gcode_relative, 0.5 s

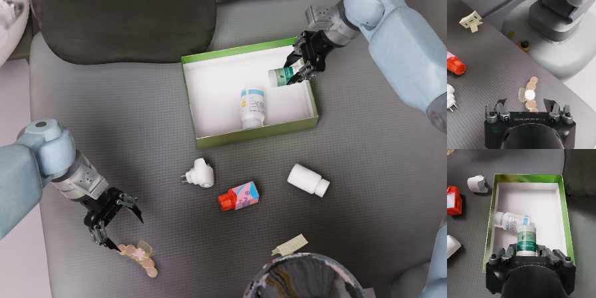R 652 -167 123, 3 44 -90, 100 1 4, 38. L 362 218 92, -35 -34 -87, -69 72 0, 71. Camera -45 97 1477, 37 -7 -92, -17 -99 0

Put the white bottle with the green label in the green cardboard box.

T1 G91 G1 X-0.9 Y3.5 Z-42.1 A0.0 B-0.1 C0.4 S27.7
T2 G91 G1 X-13.9 Y-9.9 Z-33.5 A0.0 B-0.1 C-1.0 S71.6
